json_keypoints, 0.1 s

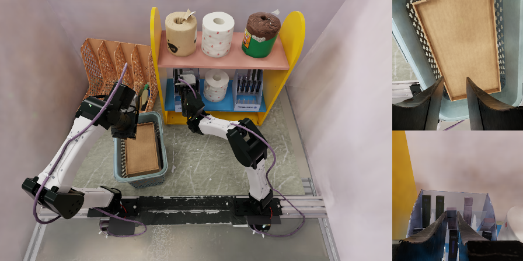R 502 6 269, 97 9 24, 7 -100 7, 13. L 214 213 247, 38 -5 -92, -8 -100 2, 30. Camera -178 -8 951, 51 -3 -86, -1 -100 3
{"right": {"points": [386.4, -4.3, 239.7, 501.1, 22.4, 267.9, 503.4, -10.0, 270.1]}, "left": {"points": [168.4, 218.6, 357.2, 212.2, 187.6, 247.0, 216.4, 237.8, 246.1]}}

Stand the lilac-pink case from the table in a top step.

{"right": {"points": [386.6, -3.5, 240.5, 501.6, 16.3, 270.3, 503.0, -3.6, 271.5]}}
